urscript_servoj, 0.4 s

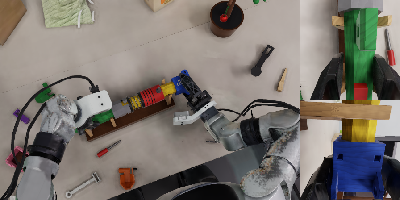R joints -48 -55 96 -18 2 47 -55, 340 -124 89, 96 28 0, -2 5 100, 48. L joints -82 61 -88 13 -39 27 -61, 314 130 85, 2 -33 -95, -100 -7 0, 30. Camera 66 65 940, 28 -10 -96, -33 -94 0
servoj([-0.8421, -0.9643, 1.6779, -0.3084, 0.0399, 0.8196, -0.9597]) # right
rq_move(99) # right
servoj([-1.4395, 1.0661, -1.5362, 0.2254, -0.6726, 0.4686, -1.0672]) # left
rq_move(158) # left

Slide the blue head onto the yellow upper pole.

servoj([-0.8243, -1.0119, 1.6900, -0.3321, 0.0354, 0.7226, -0.9734]) # right
rq_move(103) # right
servoj([-1.4405, 1.0660, -1.5357, 0.2134, -0.6735, 0.4729, -1.0620]) # left
rq_move(255) # left
